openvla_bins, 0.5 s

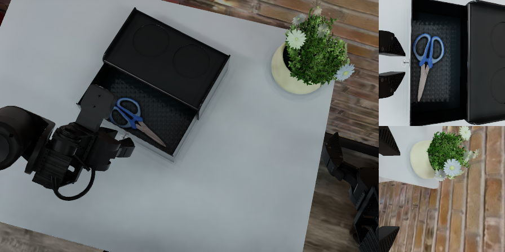R 340 19 909, 10 -63 77, 99 13 -2, 108. L -148 30 971, 17 -5 98, 87 47 -13, 27. Camera 1010, 0 -27 -96

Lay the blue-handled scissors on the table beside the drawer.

128 128 128 128 128 128 255 127 125 116 128 128 128 64
